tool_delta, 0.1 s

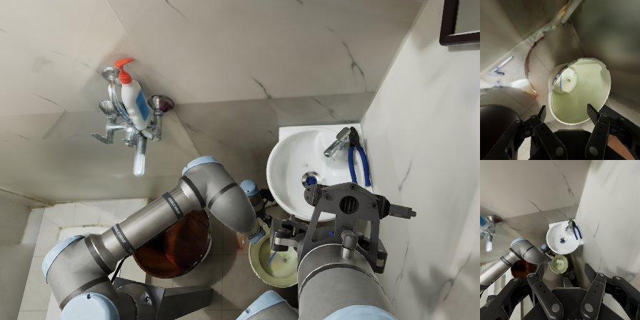R 78 483 79, 9 88 46, 98 2 -22, 87. L -42 1487 263, 17 93 -33, 77 -33 -54, 88. Camera 901, -10 92 38, 99 11 0

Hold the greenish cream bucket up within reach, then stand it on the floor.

L482454589503511518500
